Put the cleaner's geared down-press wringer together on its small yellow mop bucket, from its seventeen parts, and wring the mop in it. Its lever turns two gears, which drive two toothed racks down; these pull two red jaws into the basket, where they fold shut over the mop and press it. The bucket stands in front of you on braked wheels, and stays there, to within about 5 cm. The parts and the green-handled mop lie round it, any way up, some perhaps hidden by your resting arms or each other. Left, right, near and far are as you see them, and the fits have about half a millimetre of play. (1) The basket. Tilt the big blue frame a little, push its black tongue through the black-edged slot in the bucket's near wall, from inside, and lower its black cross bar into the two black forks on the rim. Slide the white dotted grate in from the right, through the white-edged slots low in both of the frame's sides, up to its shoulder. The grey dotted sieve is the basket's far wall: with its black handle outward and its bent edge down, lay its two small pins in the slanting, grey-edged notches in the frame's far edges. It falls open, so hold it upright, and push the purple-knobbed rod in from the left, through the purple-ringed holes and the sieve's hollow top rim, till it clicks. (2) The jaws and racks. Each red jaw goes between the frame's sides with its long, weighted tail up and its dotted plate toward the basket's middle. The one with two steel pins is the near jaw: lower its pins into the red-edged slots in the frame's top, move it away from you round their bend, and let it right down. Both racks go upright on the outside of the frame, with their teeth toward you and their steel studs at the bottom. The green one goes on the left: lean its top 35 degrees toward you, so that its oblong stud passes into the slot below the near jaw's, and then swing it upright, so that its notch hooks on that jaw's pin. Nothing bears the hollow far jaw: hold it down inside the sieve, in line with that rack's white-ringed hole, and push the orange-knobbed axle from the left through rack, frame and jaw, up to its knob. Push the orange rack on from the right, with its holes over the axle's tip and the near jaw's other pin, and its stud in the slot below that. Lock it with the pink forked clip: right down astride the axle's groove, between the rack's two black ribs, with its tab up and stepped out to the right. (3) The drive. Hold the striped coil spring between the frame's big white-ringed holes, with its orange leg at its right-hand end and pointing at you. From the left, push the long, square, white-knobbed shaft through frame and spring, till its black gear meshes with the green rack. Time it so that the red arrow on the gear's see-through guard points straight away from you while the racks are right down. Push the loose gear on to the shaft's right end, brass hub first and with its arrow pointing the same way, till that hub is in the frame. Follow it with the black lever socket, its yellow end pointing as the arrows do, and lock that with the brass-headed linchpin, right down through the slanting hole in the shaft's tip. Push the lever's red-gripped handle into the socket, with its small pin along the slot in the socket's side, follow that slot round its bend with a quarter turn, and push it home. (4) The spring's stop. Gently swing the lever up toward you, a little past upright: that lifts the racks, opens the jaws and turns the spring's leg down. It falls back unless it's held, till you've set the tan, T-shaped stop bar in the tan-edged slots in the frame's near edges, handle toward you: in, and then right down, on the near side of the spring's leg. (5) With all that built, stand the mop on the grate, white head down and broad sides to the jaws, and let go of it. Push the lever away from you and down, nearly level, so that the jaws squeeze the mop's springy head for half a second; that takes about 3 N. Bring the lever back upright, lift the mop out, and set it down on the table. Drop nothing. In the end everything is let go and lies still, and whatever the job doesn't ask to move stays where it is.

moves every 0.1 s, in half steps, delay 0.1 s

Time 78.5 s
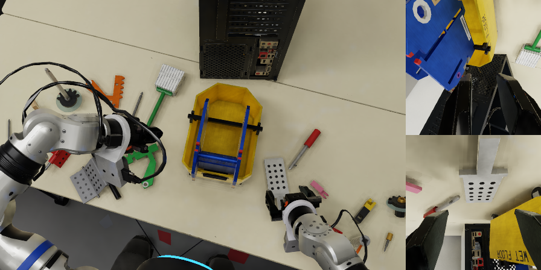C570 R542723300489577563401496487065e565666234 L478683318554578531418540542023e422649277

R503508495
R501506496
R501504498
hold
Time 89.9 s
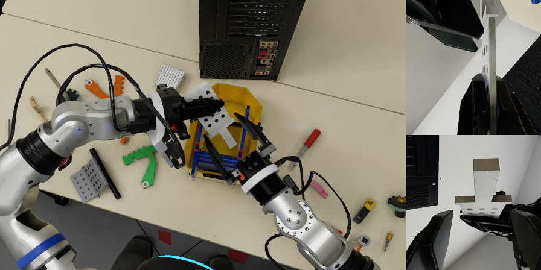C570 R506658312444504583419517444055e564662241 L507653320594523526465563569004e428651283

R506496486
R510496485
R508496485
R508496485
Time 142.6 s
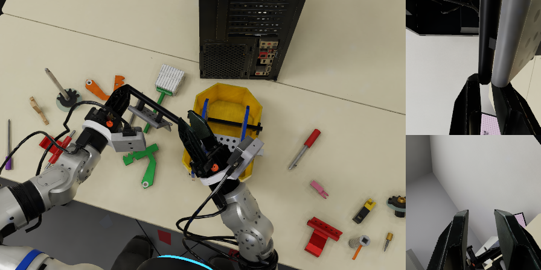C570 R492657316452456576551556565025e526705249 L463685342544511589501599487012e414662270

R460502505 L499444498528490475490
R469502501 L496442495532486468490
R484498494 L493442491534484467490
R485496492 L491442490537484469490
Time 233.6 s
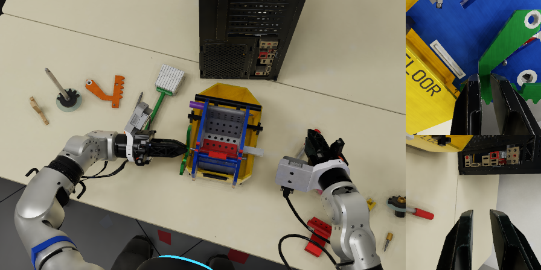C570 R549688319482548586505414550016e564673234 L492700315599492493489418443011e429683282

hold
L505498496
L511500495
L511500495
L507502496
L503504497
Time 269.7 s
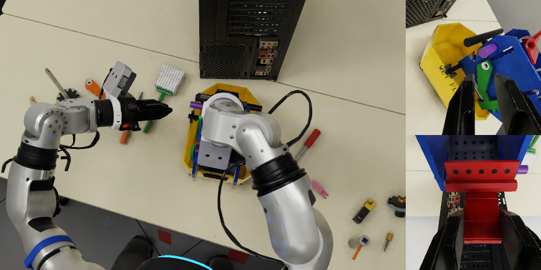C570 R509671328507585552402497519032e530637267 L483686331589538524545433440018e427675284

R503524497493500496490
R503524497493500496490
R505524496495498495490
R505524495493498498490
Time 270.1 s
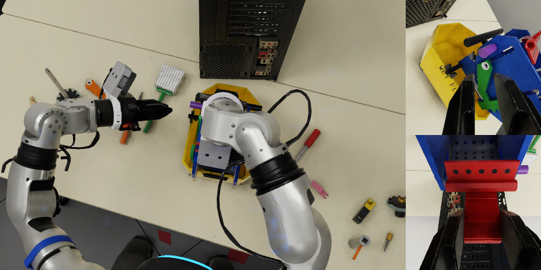C570 R509672328507585552402497519032e529637267 L483686331589538524545433440018e427675284

R503524495493498498490
R503524497493498496490
R503522495495498495490
R503520495495498495490
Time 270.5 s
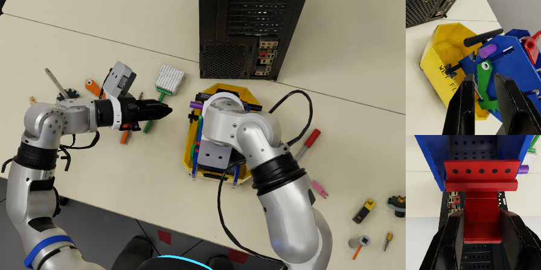C570 R509672328507585552402496520032e530638267 L483686331589538524545433440018e427675284

R503520495495498495490
R503520495495498495490
R503520495495498495490
R503520495495498495490
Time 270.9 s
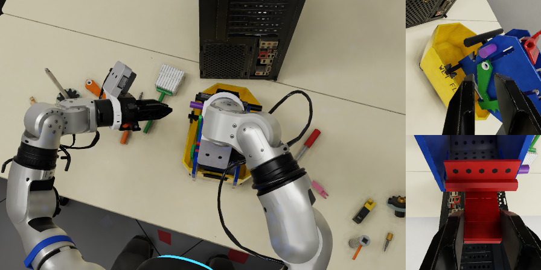C570 R509672328507585552402496520032e530638267 L483686331589538524545433440018e427675284

R503520495495496495490
R503520495495496495490
R503520495495496495490
R503520495493498496490
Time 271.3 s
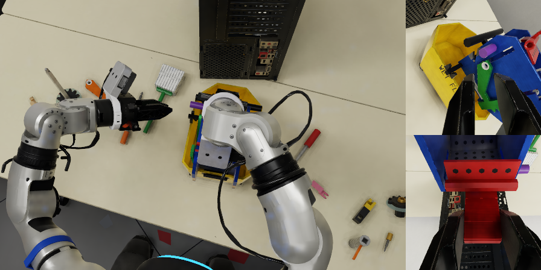C570 R509672328507585552402496520032e530638267 L483686331589538524545433440018e427675284

R503520495493498496490
R503514495493498496490
R502506493495498495490
R502502493495498495490
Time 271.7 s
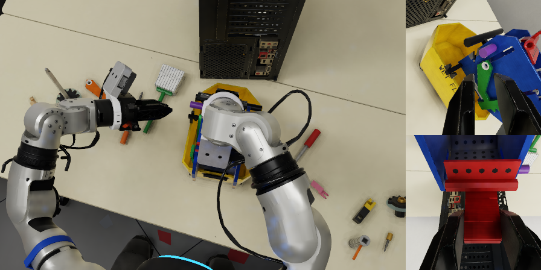C570 R509672328508585552402497520032e529638268 L483686331589538524545433440018e427675284

R503496495495498497490
R501490498
R500482500
R502482501
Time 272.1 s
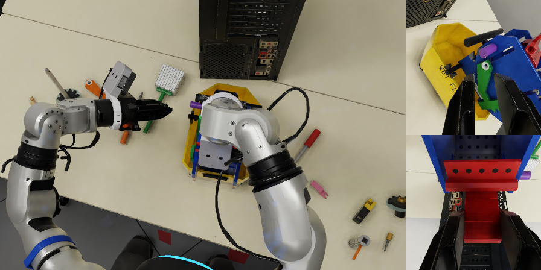C570 R510672327509587549402500518032e528638268 L483686331589538524545433440018e427675284

R501484502
R498488501
R496490501
R496490501
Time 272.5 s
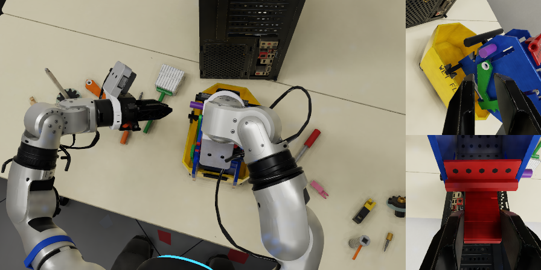C570 R510671327509587548402501518032e527638268 L483686331589538524545433440018e427675284

R499490502
R498492501
R498494501
hold
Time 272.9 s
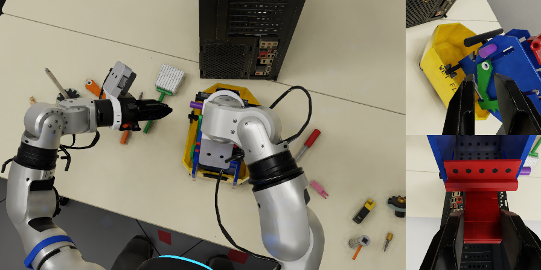C570 R510670327509587549402500519032e527638268 L483686331589538524545433440018e427675284

hold
hold
R501500502503500495490
R501500502506500490490
R502500501506498486490
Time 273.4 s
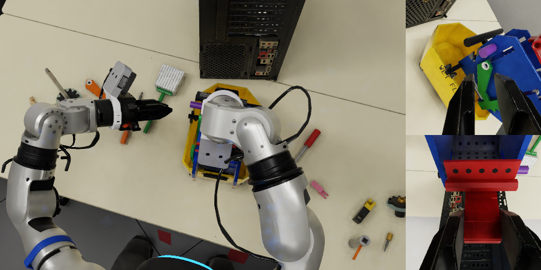C570 R509670327509586550402500518032e527637268 L483686331589538524545433440018e427675284

R509502502508500485490
R509504502508500485490
R509504502508500483490
R505506503505500488490
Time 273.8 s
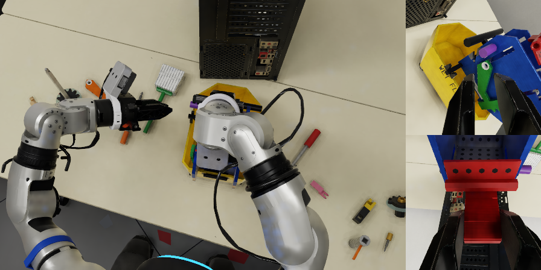C570 R509670327514583553402505517032e528636267 L483686331589538524545433440018e427675284

R507508504504502493490
R507512504
R509514504
R507512504
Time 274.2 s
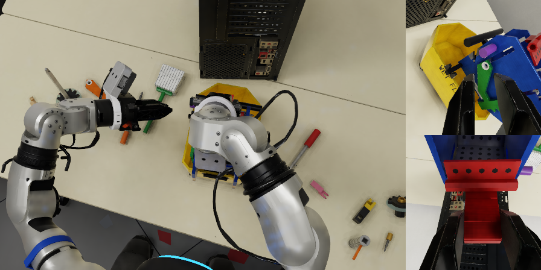C570 R509671327516582555402508517032e528636267 L483686331589538524545433440018e427675284

R505508503
R505508503
R503508503
R503510503
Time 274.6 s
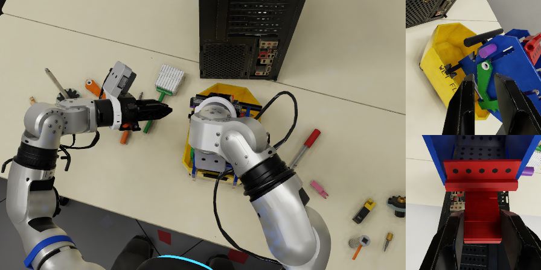C570 R509671327516582556402507518032e529636267 L483686331589538524545433440018e427675284

R505512503499500498490
R505514503500500500490
R504516501499500502490
R506518500499500504490
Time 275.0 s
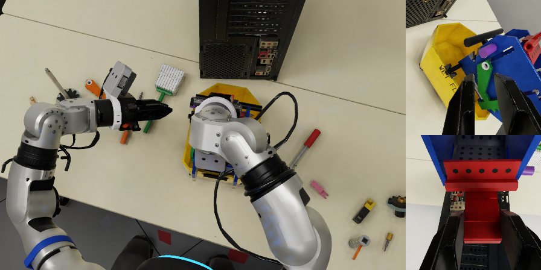C570 R509671328516581556402506518032e529636267 L483686331589538524545433440018e427675284

R506522500500500506490
R506524498500498506490
R506524498500498506490
R503524497
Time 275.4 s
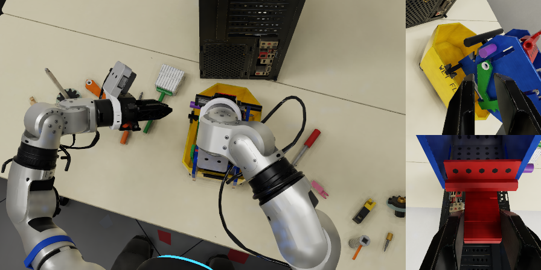C570 R509672328511581558402500519032e532637266 L483686331589538524545433440018e427675284

R501522498
R501520498495498495490
R501520498495498495490
R501520498495498497490
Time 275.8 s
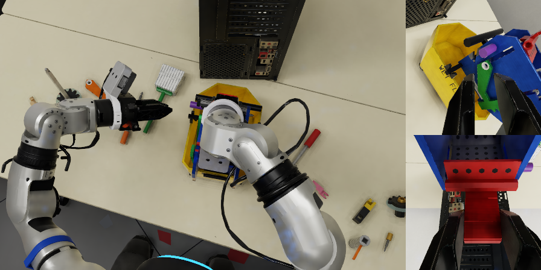C570 R510672328509580559402498519032e534637265 L483686331589538524545433440018e427675284

R501520498495498497490
R501520498495498497490
R501520498495498495490
R501520498495498495490
R501520498495498495490
R501520498495498497490
R501520498495498497490
R501520498495498495490
R501520498495498495490
R501520498495498495490
R501514498495498497490
R501506498495498497490
R501500498495498497490
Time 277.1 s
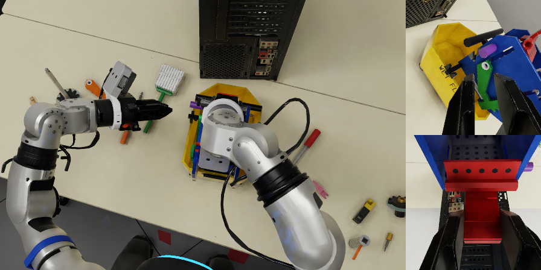C570 R510672328509580559402498519032e533637265 L483686331589538524545433440018e427675284

R501494496495498497490
R501488496
R499484498
R498482501
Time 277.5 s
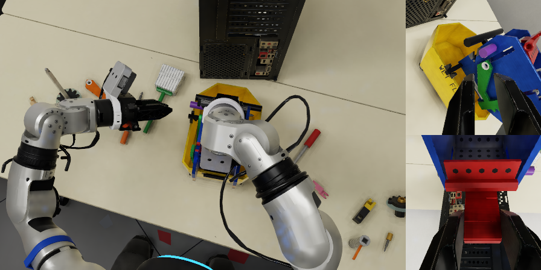C570 R510672327510582556402500518032e533637266 L483686331589538524545433440018e427675284

R498488501
R496492501
R496492501
R496492501
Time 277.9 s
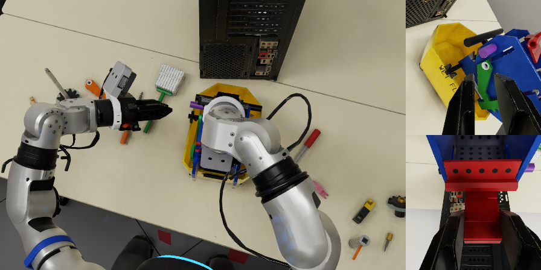C570 R510671328510582556402500518032e532636266 L483686331589538524545433440018e427675284

R496492501
R496494501
hold
hold
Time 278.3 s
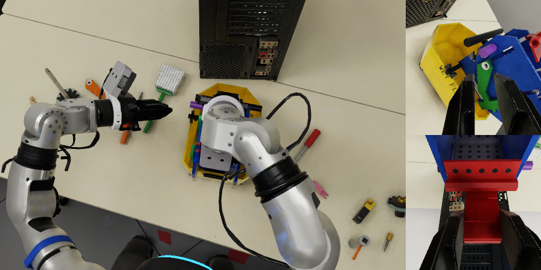C570 R510670328510582556402500518032e532636266 L483686331589538524545433440018e427675284

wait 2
R502502499498500494490
R502502499497500490490
R504502499496502487490
R508504500498502486490
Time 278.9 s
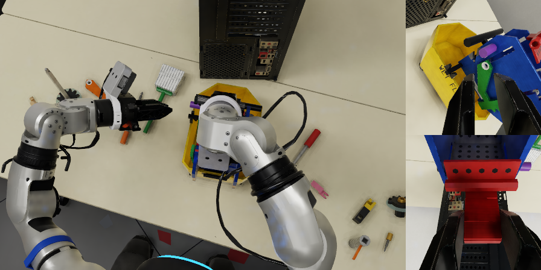C570 R509670328512582556402503517032e530636266 L483686331589538524545433440018e427675284

R510504499499502490490
R508504500498502494490
R506506500
R507508502
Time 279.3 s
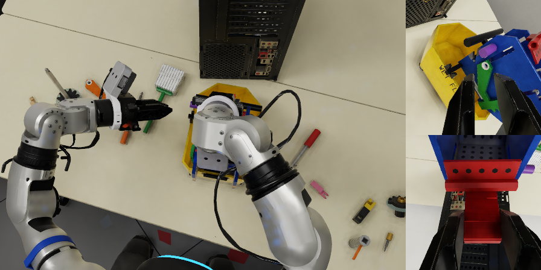C570 R509670327515582555402507517032e529636267 L483686331589538524545433440018e427675284

R508510500
R508514500
R506514500
R511508503
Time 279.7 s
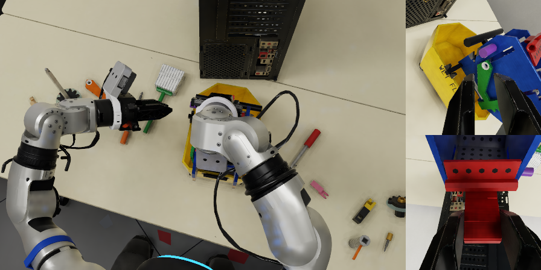C570 R509671327515582555402507517032e529636267 L483686331589538524545433440018e427675284

R511506503
R511506503
R511506503
R511506503
R509504502
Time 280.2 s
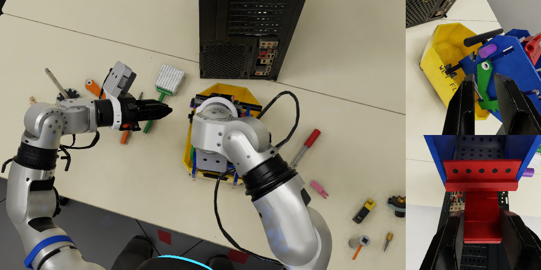C570 R509671327515582555402507517032e529636267 L483686331589538524545433440018e427675284

R508504500
R506502500
hold
hold
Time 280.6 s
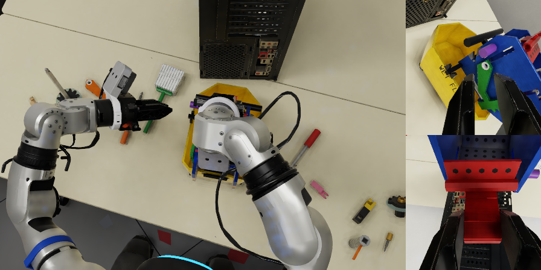C570 R510672327517582555402508518032e529637267 L483686331589538524545433440018e427675284

hold
R498500501
hold
R496500501
R494500502
R494502502
R494502502
R494502500
R494502500
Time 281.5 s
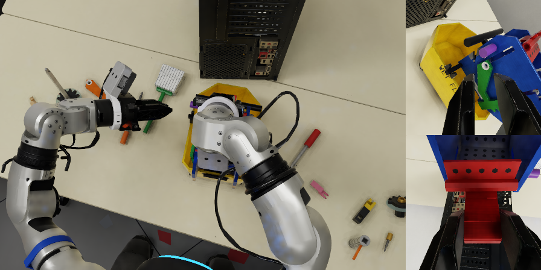C570 R510672328517582555402508518032e529637267 L483686331589538524545433440018e427675284

R494504500
R496508499
R496510499
R498510499
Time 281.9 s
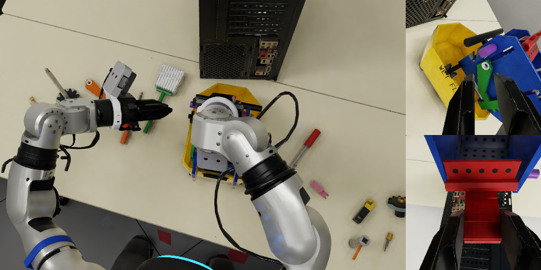C570 R510673328517582555402508518032e529637267 L483686331589538524545433440018e427675284

R500508500501500504490
R502508499502500508490
R502508499503500510490
R502506499503500510490
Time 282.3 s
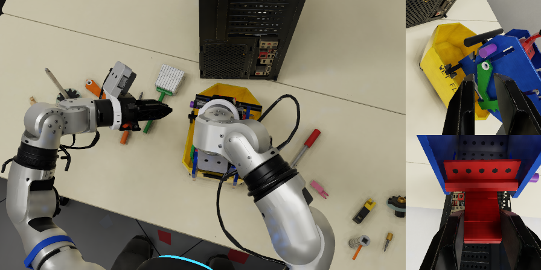C570 R510674328515582555402506518032e531637267 L483686331589538524545433440018e427675284

R500504500502500508490
hold
hold
hold
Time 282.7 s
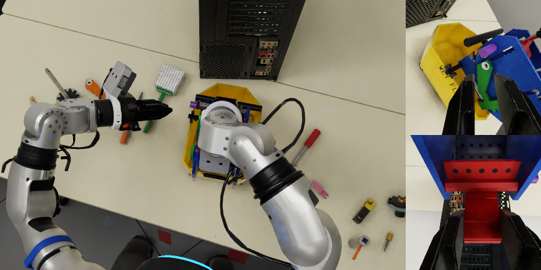C570 R510675328512582556402502518032e533638266 L483686331589538524545433440018e427675284

hold
hold
hold
hold
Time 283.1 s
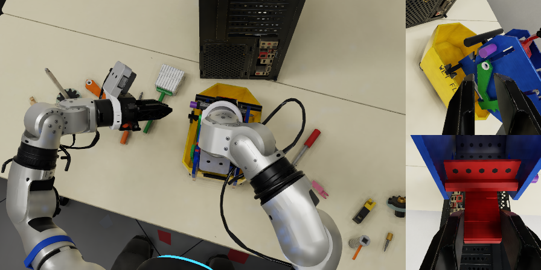C570 R510675328512582556402502518032e533638266 L483686331589538524545433440018e427675284

R500510500
R500524500499500504490
R500536500
R501538502
R499526502
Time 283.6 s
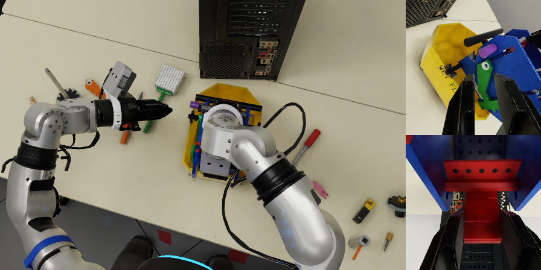C570 R510680327510583555402500519032e534640267 L483686331589538524545433440018e427675284

R501524502
R501524502
R500524500
R501520502
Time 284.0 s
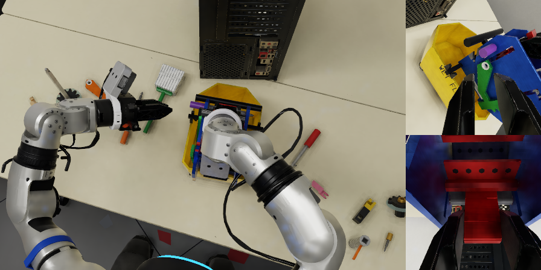C570 R510684328510583556402500519032e535641267 L483686331589538524545433440018e427675284

R501516504
R502514508498498499490
R501514510496498499490
R503514510494500500490
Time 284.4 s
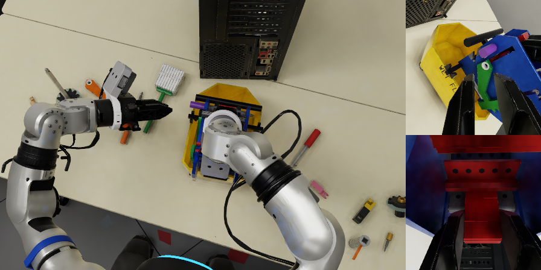C570 R510687328510583555402500518032e535643268 L483686331589538524545433440018e427675284

R502508506
R501504502
hold
hold
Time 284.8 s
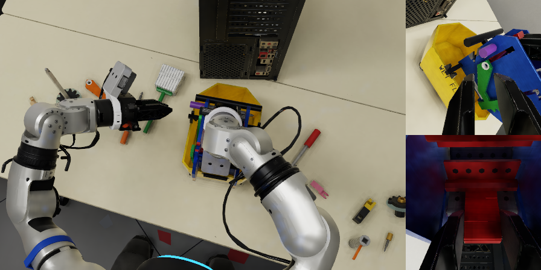C570 R511688329510584554402500518032e534644269 L483686331589538524545433440018e427675284

hold
hold
hold
hold
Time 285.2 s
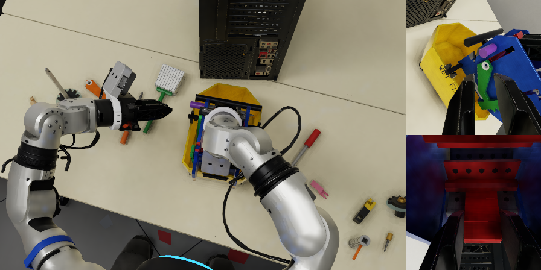C570 R511688329510584553402500518032e534644269 L483686331589538524545433440018e427675284

hold
R498502501
hold
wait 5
L493524498507494509515
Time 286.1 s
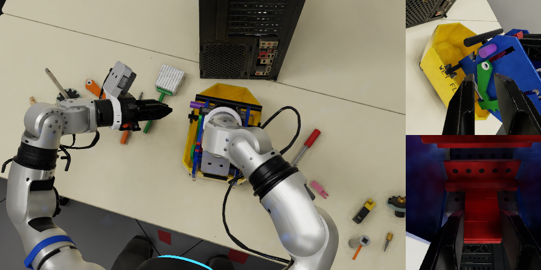C570 R510688329510584553402500518032e534644269 L483686331589538524545433440018e427676283

L484546496514488519515
L481556493522484525508
L477550494527482528500
L473550491527480530500
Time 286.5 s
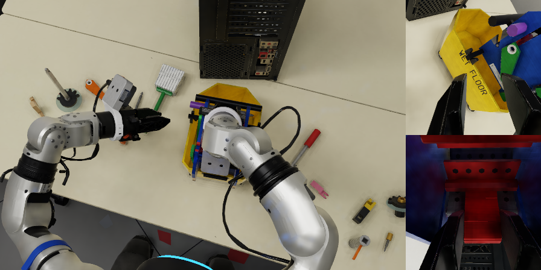C570 R510688329510584553402500518032e534644269 L480697330582548533557443441033e423680279

L466550489525480530500
L459548487523480531500
L452546486521480531500e479526450
L465526493517486522500e488520466
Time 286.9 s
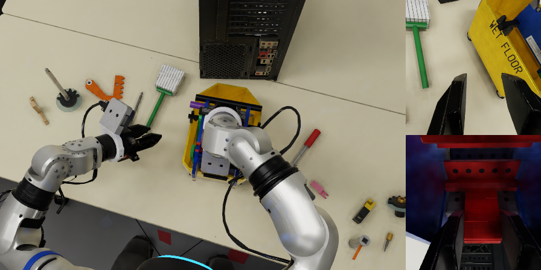C570 R510688329510584553402500518032e534644269 L473708326567557547573461443033e419685270

L460524497517482522500
L448534494514478527500
L439538490513472530500
L438528495515470529500
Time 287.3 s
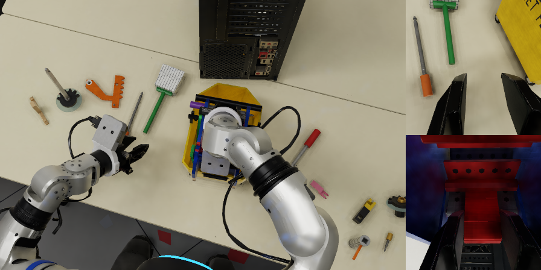C570 R510688329510584553402500518032e534644269 L465715323552563557584477450033e416688263

L461512501512480520500
L461510503509482518500
L459512503507480517500
L456516500505478517500
